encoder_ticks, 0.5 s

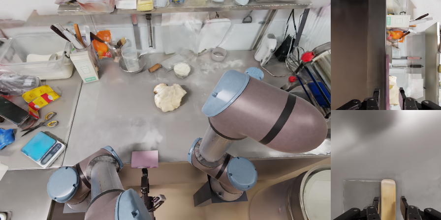R joints 54 -92 139 -140 -90 -8, 373 -438 50, 5 -3 -100, 47 88 0, 37. L joints -57 -50 134 -84 -58 -90, 76 52 5, 100 0 1, -1 -1 100, 34. Camera -143 -31 923, 53 -3 -85, -6 -100 0
2659,998,3632,459,1029,1959,37,1396,1484,3577,1090,1387,1030,34

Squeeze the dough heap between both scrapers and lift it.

2657,1005,3639,447,1029,1958,37,1404,1482,3585,1082,1397,1029,34
